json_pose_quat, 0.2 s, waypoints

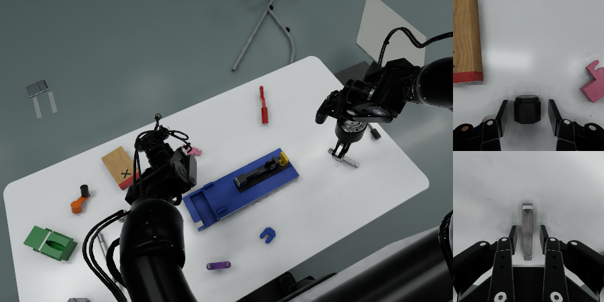R 336 -329 17, -16 -8 -98, 47 -88 0, 35. L 518 171 19, 34 4 -94, 10 -100 0, 54. Camera 136 167 847, 40 -20 -89, -45 -89 0
{"right": {"position": [0.336, -0.329, 0.017], "rotation": [0.020, 0.967, 0.241, -0.085], "gripper": 0.035}, "left": {"position": [0.518, 0.171, 0.019], "rotation": [0.010, -0.984, -0.047, -0.172], "gripper": 0.054}}

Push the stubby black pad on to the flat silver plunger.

{"right": {"gripper": 0.000}, "left": {"rotation": [0.009, -0.984, -0.047, -0.172], "gripper": 0.012}}
